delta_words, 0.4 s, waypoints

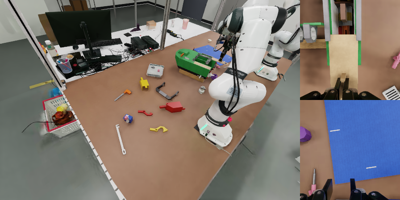R 845 587 1289, -10 97 22, 90 0 43, 32. L 692 581 1074, 1 100 -1, 59 1 81, 7. Camera 752, 5 74 67, 100 -7 0

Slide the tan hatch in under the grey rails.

R right 0 tipaway 0 open 1 L left 1 down 2 away 5 tipaway 0 close 7
